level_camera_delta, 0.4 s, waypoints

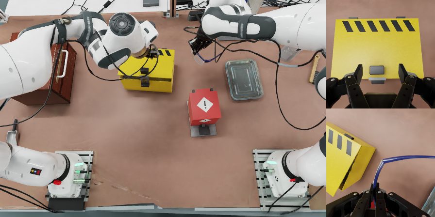R 122 832 575, -25 96 -10, 90 27 35, 8. L -119 754 505, 4 94 35, 99 0 -11, 66. Camera 1038, -4 95 32, 100 5 0

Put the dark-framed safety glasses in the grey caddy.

R500500500500500500492 L485562463500499500499
